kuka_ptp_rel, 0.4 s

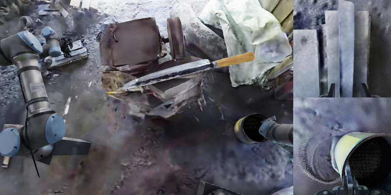R joints -110 -139 -121 -11 100 160, 427 -694 224, 5 17 -98, -1 98 17, 8. L joints -53 -174 -66 -30 91 96, 649 784 37, -1 1 -100, -85 -52 0, 42. Camera 162 -217 1431, 21 21 -96, 30 -95 -14

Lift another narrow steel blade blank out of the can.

R: PTP_REL {A1 -0.06, A2 0.22, A3 -0.07, A4 -0.17, A5 -0.01, A6 -0.06}
R: GRIP(0.3)
L: PTP_REL {A1 -0.01, A2 1.69, A3 -1.39, A4 -0.29, A5 0.00, A6 -0.01}
L: GRIP(42.2)
